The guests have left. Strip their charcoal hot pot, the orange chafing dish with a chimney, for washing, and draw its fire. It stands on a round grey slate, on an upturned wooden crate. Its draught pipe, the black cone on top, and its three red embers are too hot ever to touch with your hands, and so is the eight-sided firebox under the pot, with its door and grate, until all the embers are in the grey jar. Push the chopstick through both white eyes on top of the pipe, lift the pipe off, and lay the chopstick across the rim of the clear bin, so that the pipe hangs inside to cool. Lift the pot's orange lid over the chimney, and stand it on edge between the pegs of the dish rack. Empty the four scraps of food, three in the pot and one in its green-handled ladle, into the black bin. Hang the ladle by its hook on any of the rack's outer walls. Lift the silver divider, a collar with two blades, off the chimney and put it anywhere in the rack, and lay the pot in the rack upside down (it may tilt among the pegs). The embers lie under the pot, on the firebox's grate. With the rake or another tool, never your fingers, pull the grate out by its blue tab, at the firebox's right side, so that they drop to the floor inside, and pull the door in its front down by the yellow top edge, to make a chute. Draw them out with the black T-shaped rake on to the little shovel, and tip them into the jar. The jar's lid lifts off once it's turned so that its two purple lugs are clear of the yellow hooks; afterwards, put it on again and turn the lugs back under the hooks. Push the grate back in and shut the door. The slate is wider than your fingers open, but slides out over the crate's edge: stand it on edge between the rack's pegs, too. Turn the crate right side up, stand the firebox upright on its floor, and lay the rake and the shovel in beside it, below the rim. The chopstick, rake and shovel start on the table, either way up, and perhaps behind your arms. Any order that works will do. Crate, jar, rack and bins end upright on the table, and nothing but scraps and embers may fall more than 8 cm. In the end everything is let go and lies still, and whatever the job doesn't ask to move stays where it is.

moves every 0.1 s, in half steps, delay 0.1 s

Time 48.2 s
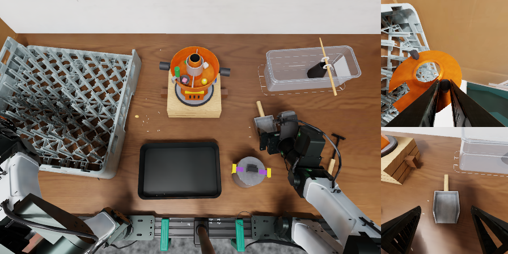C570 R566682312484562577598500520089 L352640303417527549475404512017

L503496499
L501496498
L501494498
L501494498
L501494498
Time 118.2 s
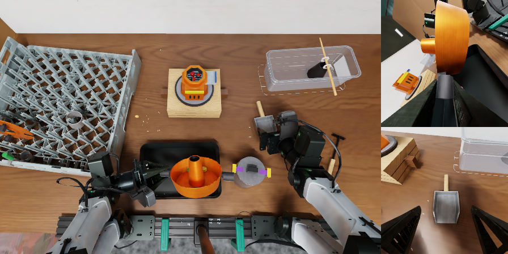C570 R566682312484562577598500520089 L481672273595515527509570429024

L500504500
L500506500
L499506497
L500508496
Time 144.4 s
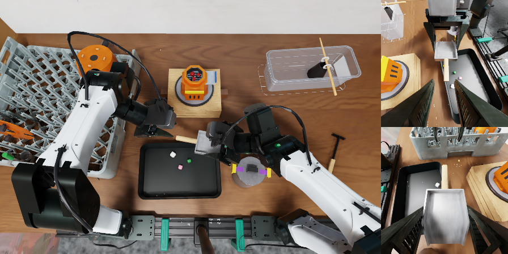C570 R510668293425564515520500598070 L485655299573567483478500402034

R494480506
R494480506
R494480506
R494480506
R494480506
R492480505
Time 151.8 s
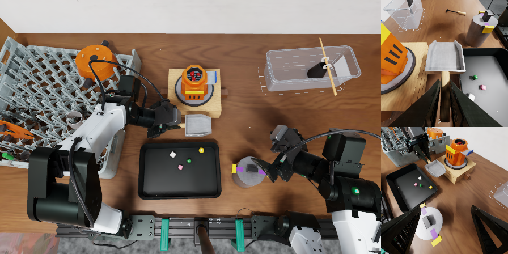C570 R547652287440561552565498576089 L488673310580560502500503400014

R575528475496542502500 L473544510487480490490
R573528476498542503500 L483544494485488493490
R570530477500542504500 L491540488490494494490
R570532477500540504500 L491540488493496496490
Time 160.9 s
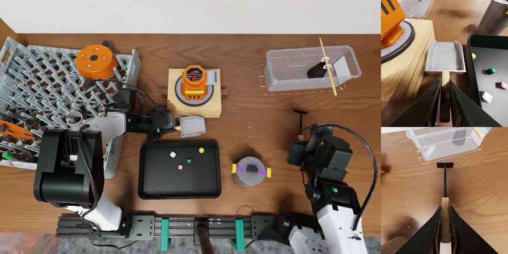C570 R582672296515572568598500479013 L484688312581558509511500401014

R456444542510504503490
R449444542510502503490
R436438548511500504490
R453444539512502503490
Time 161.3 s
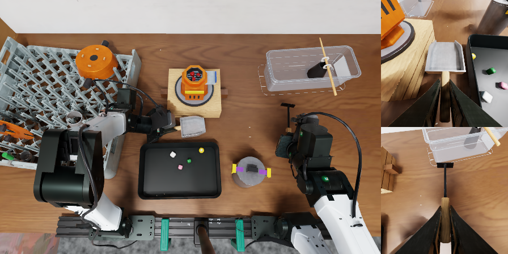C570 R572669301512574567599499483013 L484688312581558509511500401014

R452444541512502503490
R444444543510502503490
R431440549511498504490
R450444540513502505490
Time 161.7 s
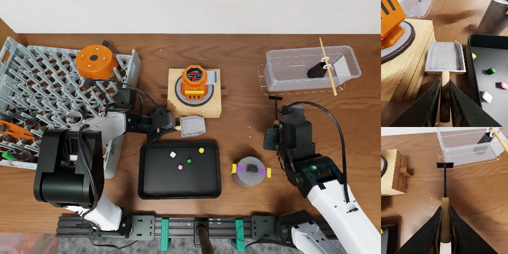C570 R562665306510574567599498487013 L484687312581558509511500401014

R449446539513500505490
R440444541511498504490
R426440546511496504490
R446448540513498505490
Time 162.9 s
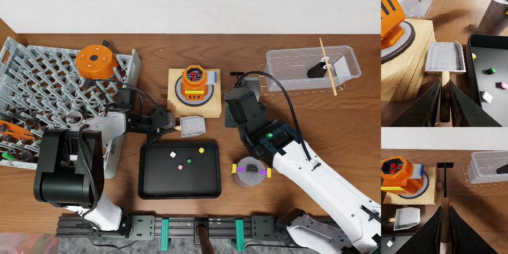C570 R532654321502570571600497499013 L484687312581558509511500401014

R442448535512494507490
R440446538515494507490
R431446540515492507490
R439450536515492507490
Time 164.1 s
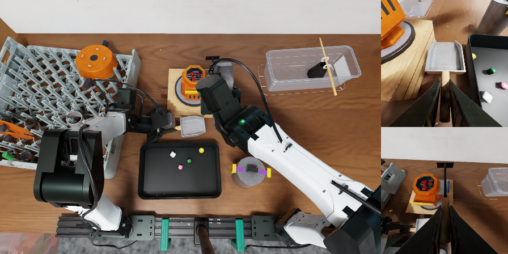C570 R516649329496565576600499506013 L484687312581558509511500401014

R493516503501498498490
R493512503
R493504503502500501490
R496500502
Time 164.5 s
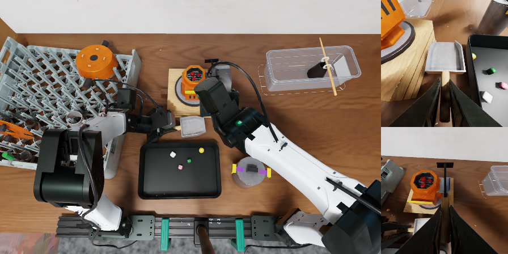C570 R516652329496566575600498507013 L484687312581558509511500401014

R496496502
R496498502
R496496502
hold
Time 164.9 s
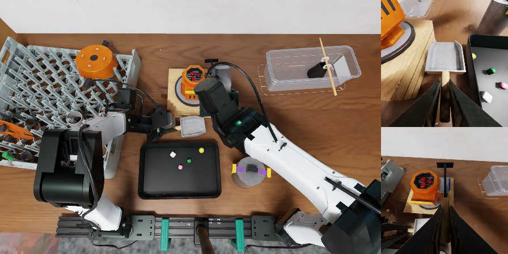C570 R515652329496565576600499507013 L484687312581558509511500401014

hold
hold
R499512502501502503490
R501524503
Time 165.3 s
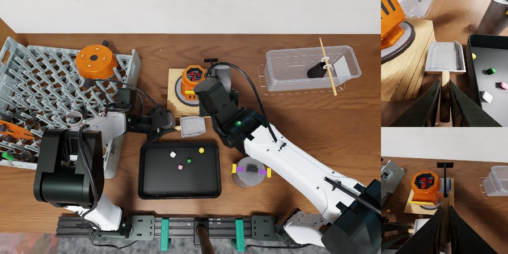C570 R515652329495565576600499507013 L484687312581558509511500401014

R502534501496504502490
R503540502496504502490
R503536502496504502490
R503534502
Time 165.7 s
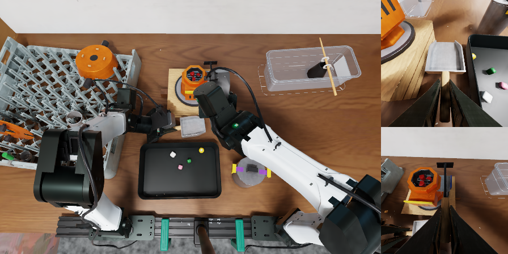C570 R515657330496565576600500506013 L484687312581558509511500401014

R503524502
R503518502
R519502504500502504490
R532492505
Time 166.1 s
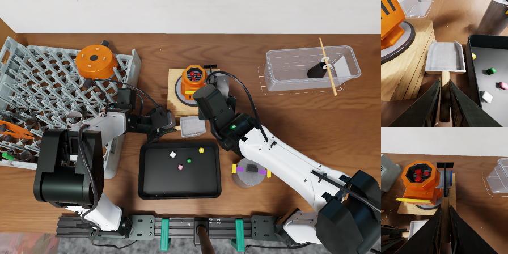C570 R515660330496565576600500505013 L484687312581558509511500401014

R540488503
R545484503
R541484501501498505490
R541484501501498505490
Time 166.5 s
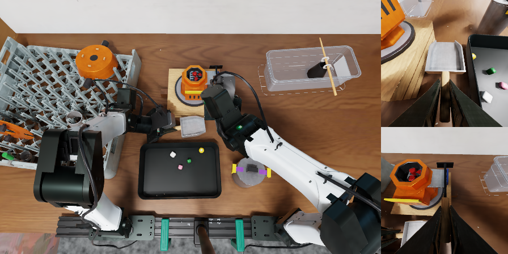C570 R520661330497566575600500504013 L484687312581558509511500401014

R541484501
R539484500
R528484500
R525484501
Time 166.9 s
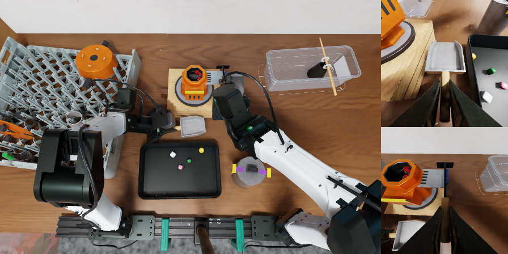C570 R525661330497566575600501504013 L484687312581558509511500401014

R525484501
R528486500
R523486500
R514490499502498501490
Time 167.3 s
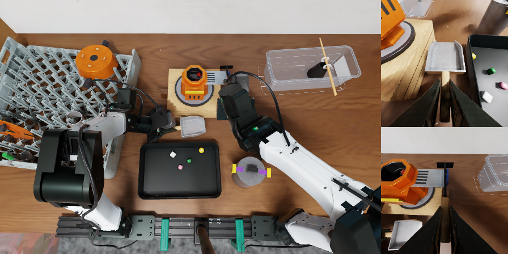C570 R528661330496566575600501504013 L484687312581558509511500401014

R507496500
R505500499501498498490
R505498499
R507498500
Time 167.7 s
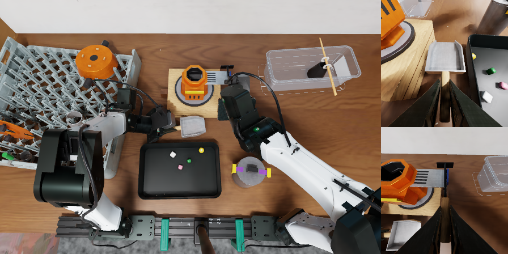C570 R529662330496565576600501504013 L484687312581558509511500401014

R509498501
R509498501
R507498500
R507498500
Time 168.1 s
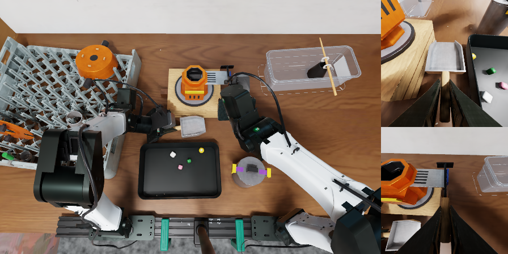C570 R529662330496565576600500505013 L484687312581558509511500401014

R505498499
R505498499
R505498499
R503498499
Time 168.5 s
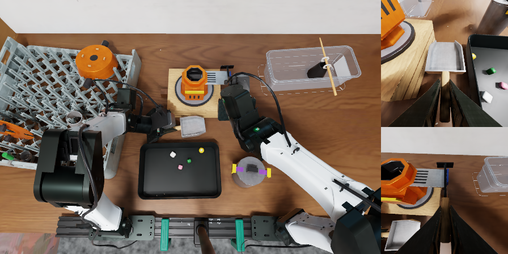C570 R529662330497565576600499505013 L484687312581558509511500401014

hold
hold
hold
R485470502
R471444506502498501490
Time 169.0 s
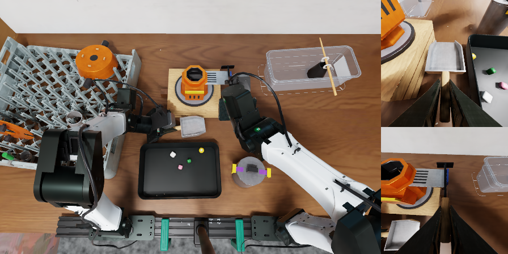C570 R530661330497566575600499505013 L484687312581558509511500401014

R468408511505498503490
R470382515510502506490
R458378491507492509490
R447386464501484510490
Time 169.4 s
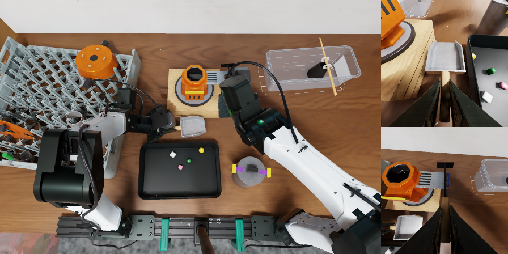C570 R529654328498570571600497506013 L484687312581558509511500401014

R441408443497478510490
R435424438493474512490
R441440443494478510490
R444458450494480510490
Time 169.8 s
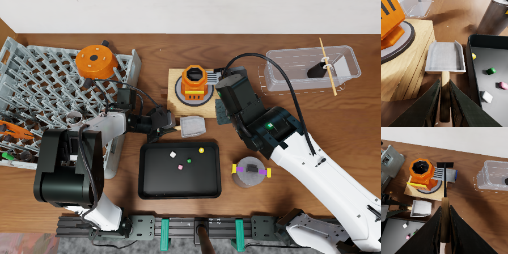C570 R523644318491576564598497517013 L484687312581558509511500401014

R449470457496484511490
R454476463497488510490
R464484478502494508490
R472490492505500508490
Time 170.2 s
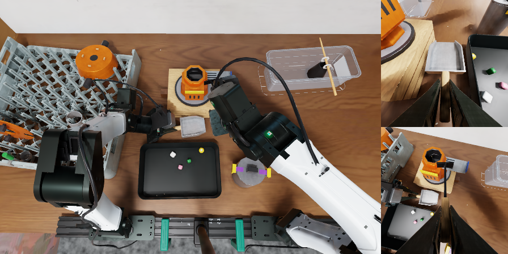C570 R519644310486580558597498525013 L484687312581558509511500401014

R481496500506502506490
R486504501505504503490
R489510498506504501490
R490508501506504501490
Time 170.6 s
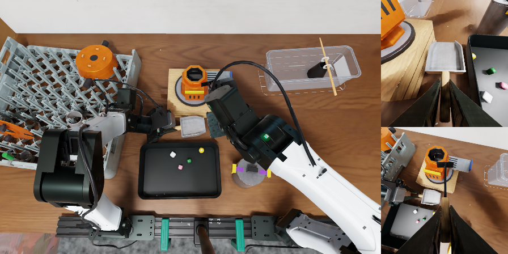C570 R517646310485580559597500525013 L484687312581558509511500401014

R493508500507506500490
R492500502506504501490
R493496503506502501490
R494492506
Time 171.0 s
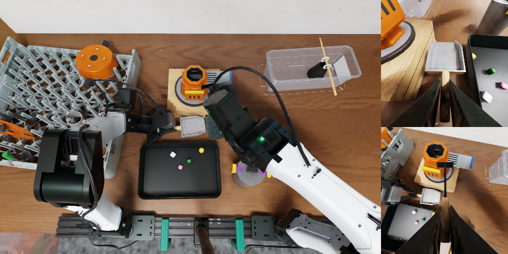C570 R517648309486580559597500524013 L484687312581558509511500401014

R494490506
R495490504
R494488506
R494488506
R494488506
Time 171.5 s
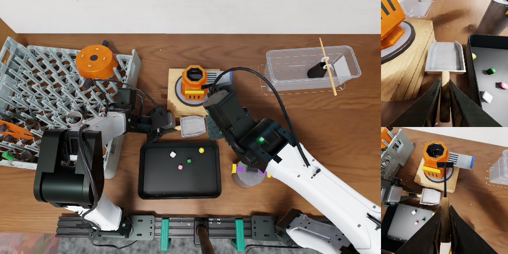C570 R517649309485579559597500524013 L484687312581558509511500401014

R495490504
R496492502
R496492500
R496494500
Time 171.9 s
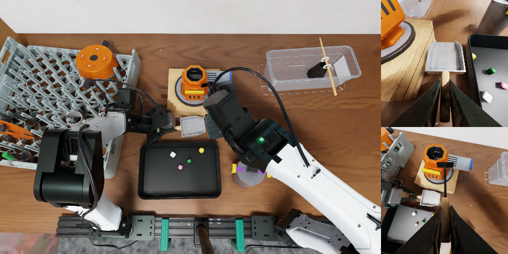C570 R517648310486578561597500523013 L484687312581558509511500401014

R497494501
R497496501
R497496501
R497496501
R499496502
R499496502
hold
hold
R499496502
hold
R499496502
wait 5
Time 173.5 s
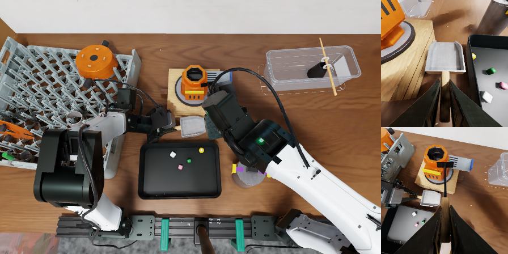C570 R517648310486578561597500523013 L484687312581558509511500401014

hold
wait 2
R498510499
R498518499
R499526497
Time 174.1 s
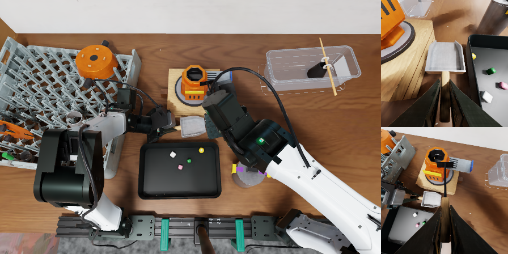C570 R516647311485577562597501523013 L484687312581558509511500401014

R505532491495502497490
R507542488492502493490
R507548485492502493490
R505552487492502493490
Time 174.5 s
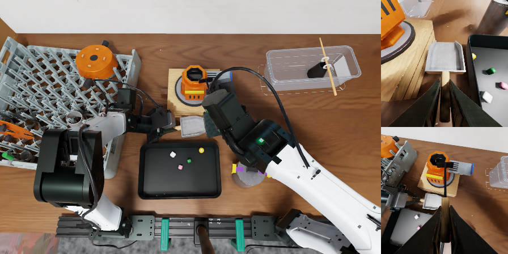C570 R515646311483575564597502523013 L484687312581558509511500401014

R507554485492502493490
R508548486493502491490
R510544487492502490490
R510538487493502491490
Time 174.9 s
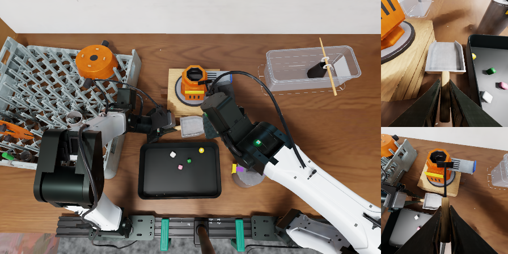C570 R514649311483575563597503523013 L484687312581558509511500401014

R509538489493502491490
R509538489493502491490
R509538489492502490490
R508530491492502493490
R506524494494500494490
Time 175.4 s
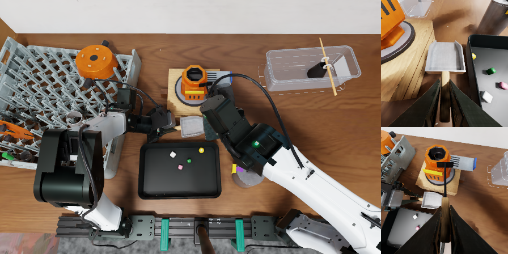C570 R515650310485576563598502522013 L484687312581558509511500401014

R505522496496500495490
R502514497
R501506498
hold
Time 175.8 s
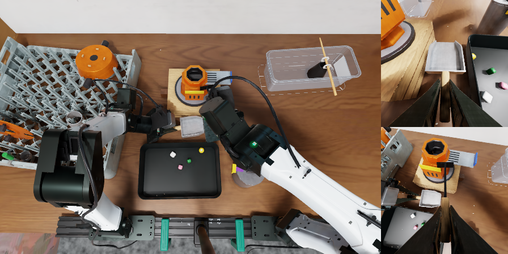C570 R516653310486578562598500522013 L484687312581558509511500401014

hold
R498500487504502500490
R497500475510506503490
R495502466513508505490
R497502463514508508490
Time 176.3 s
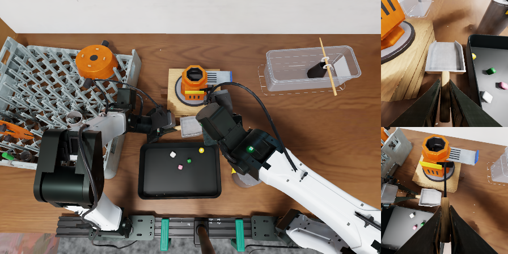C570 R515655307488576563598498521013 L484687312581558509511500401014

R499506467514508508490
R500506469515508509490
R500510472515508507490
R501512475515508507490
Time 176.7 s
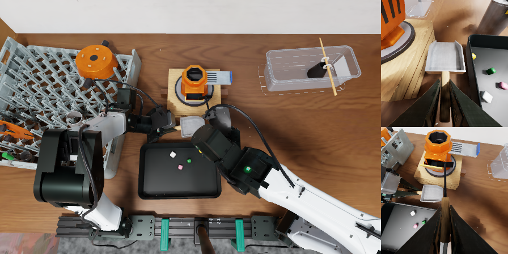C570 R514658301488572568598499519013 L484687312581558509511500401014

R503508479514506508490
R502502480514506508490
R498464487509504508490
R493424496505504510490
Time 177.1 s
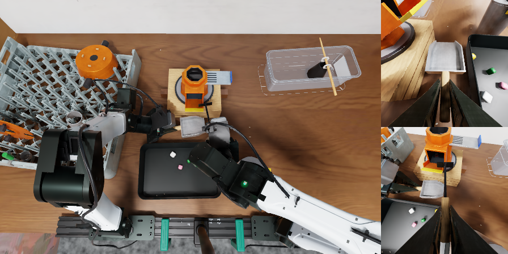C570 R514663296489569572598498518013 L484687312581558509511500401014

R465436504507504511490
R426452514513504517490
R440478511510504511490
R460514509506506506490
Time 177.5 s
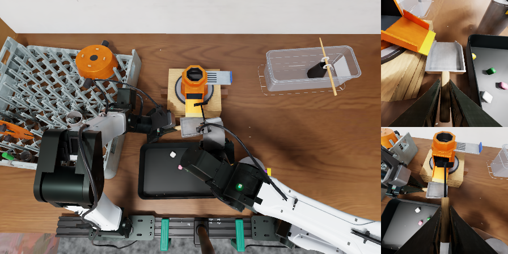C570 R509659295489568572598497518013 L484687312581558509511500401014

R468522511509506508490
R476518509508504507490
R499528518
R507522532502502501490
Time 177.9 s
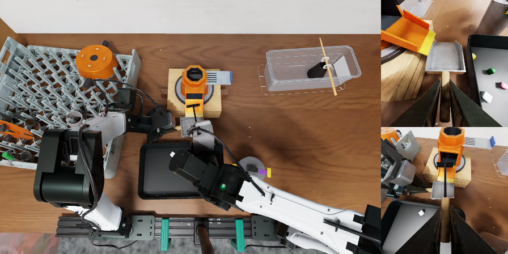C570 R504664296488566574599499517013 L484687312581558509511500401014

R509518531
R508508533
R499496529
R493488531501498503490
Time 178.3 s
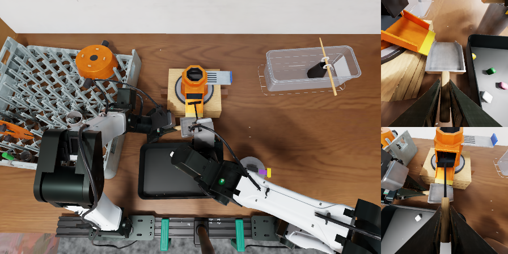C570 R505667299490566575599499515013 L484687312581558509511500401014

R488478532503496507490
R483472532504496509490
R484472530503498507490
R486476520503498507490
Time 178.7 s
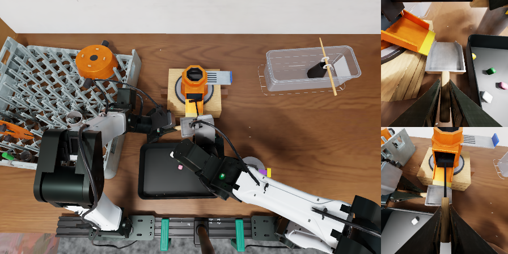C570 R505668302490566574599498516013 L484687312581558509511500401014

R490480513503500507490
R492484509503500507490
R492482509503500507490
R494482510503500507490
R494484510503500507490
R494484510503500507490
R495484509
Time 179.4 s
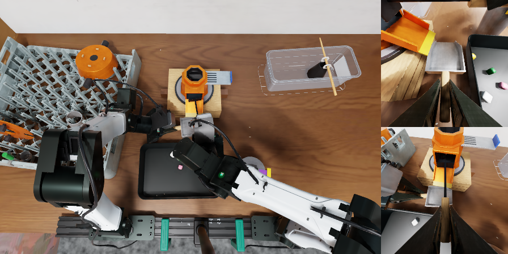C570 R505667303489566575599498516013 L484687312581558509511500401014

R496486507
R496486507
R496486507
R497488505
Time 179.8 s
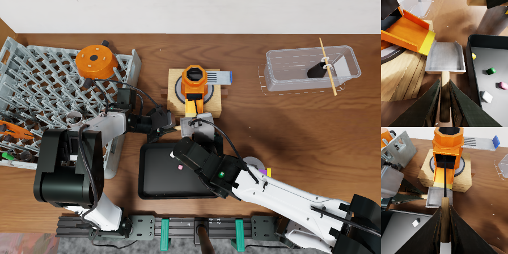C570 R505667303489565575599499515013 L484687312581558509511500401014

R495488504
R496488502
R496488502
R497490501
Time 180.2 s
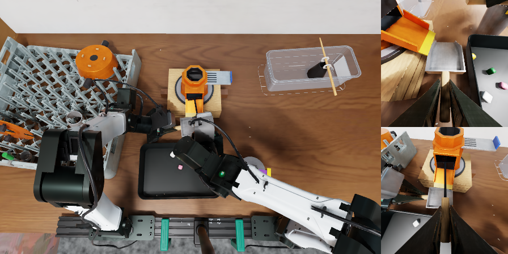C570 R504667303488565575599500516013 L484687312581558509511500401014

R499494502
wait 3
L507500500499500497490
L513500498500502496490
L516502496500502493490
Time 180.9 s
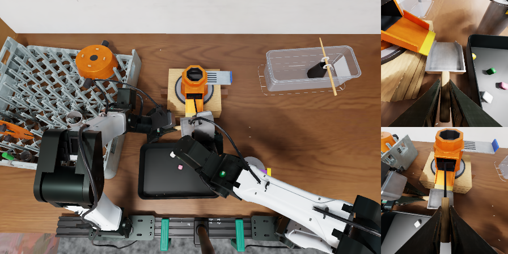C570 R504666304488565575599500516013 L485687312581558509510501401014

L513504494497500493490
L508508491496500495490
L503510488492500498490
L504512486492500498490
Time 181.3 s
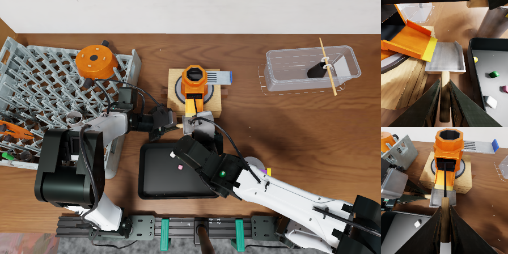C570 R504666304488565575599500516013 L486686313583555510509503401014

L503512488494500499490
L501514487494500499490
L500512488494500499490
L501510491
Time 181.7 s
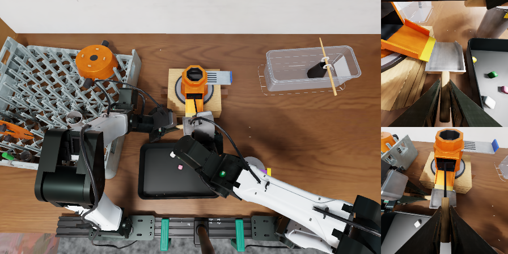C570 R504666304488565575599500516013 L486687312583555509509502400014

L500506496
hold
hold
hold
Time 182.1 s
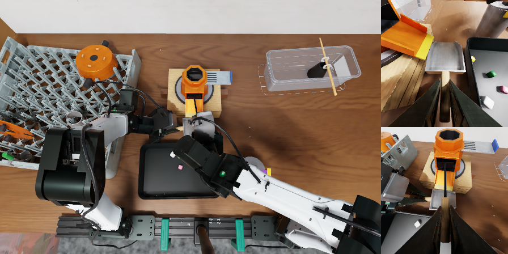C570 R504666304488565575599500516013 L486688312583555508509500400014

hold
R503500514
R506500529500496500490
R504500544
R498504546499494497490
R495508551
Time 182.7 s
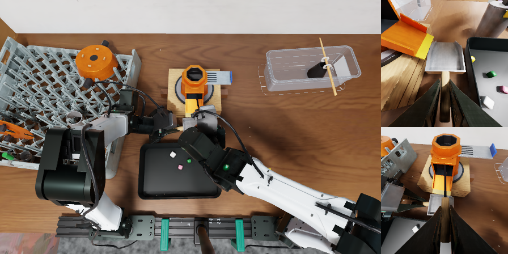C570 R506665309487564575599502516013 L486688311583555508509500400014

R493508554
R495508555
R494508552
R495508536
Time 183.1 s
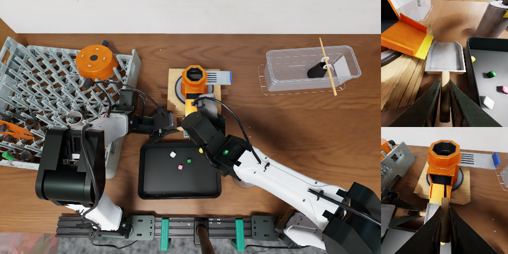C570 R506664317486564575599501517013 L486688311583555508509500400014

R493508531
R493508531
R495510532
R495510525
